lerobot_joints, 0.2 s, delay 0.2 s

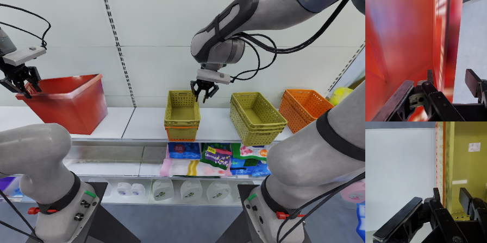R joints 12 -6 14 -138 15 133 18, 419 -128 196, -5 17 -98, 3 99 17, 34. L joints 23 -24 10 -141 6 117 -57, 340 606 281, -2 1 -100, -100 7 2, 50. Camera -208 -53 638, 73 2 -69, 2 -100 -1
{"right_j1.pos": 12.4, "right_j2.pos": -5.9, "right_j3.pos": 14.1, "right_j4.pos": -137.5, "right_j5.pos": 15.2, "right_j6.pos": 132.8, "right_j7.pos": 17.8, "right_grip.pos": 39, "left_j1.pos": 23.2, "left_j2.pos": -24.1, "left_j3.pos": 9.5, "left_j4.pos": -141.2, "left_j5.pos": 6.0, "left_j6.pos": 116.9, "left_j7.pos": -57.0, "left_grip.pos": 57}

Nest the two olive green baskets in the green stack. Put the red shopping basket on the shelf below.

{"right_j1.pos": 12.8, "right_j2.pos": 0.2, "right_j3.pos": 15.3, "right_j4.pos": -138.7, "right_j5.pos": 15.7, "right_j6.pos": 140.1, "right_j7.pos": 16.1, "right_grip.pos": 38, "left_j1.pos": 22.7, "left_j2.pos": -23.7, "left_j3.pos": 11.3, "left_j4.pos": -148.7, "left_j5.pos": 4.2, "left_j6.pos": 126.8, "left_j7.pos": -54.8, "left_grip.pos": 57}
